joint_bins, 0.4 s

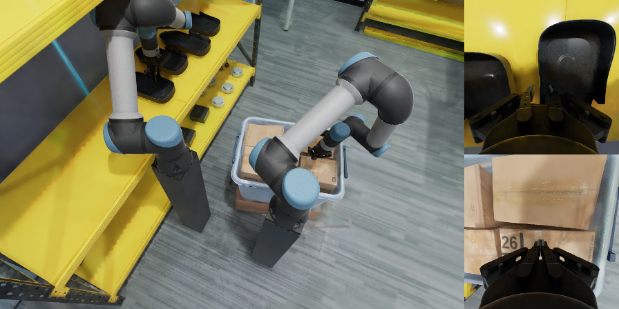R joints -208 -25 96 22 81 137, 433 -286 -186, 3 16 -99, 25 -96 -15, 1. L joints -155 -44 83 49 85 -62, 399 608 46, -1 9 -100, -100 4 2, 32. Camera -393 -201 1076, 45 21 -87, 43 -90 0

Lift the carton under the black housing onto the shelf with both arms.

128 136 124 125 128 128 0 118 117 116 158 132 127 96
